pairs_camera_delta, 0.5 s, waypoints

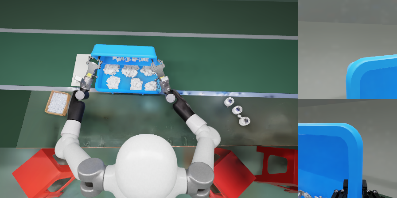R 38 -243 1109, -37 -92 -10, 93 -37 -2, 25. L -325 -261 1103, 36 -93 -6, 93 36 -1, 24. Camera 1246, 0 -33 -94

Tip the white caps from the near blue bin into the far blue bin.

R: position x=-2 y=+40 z=-2 rotation rx=+15.2 ry=+0.1 rz=-0.2 grip=-25 | L: position x=-1 y=+44 z=+2 rotation rx=+14.9 ry=+0.3 rz=-0.4 grip=-24
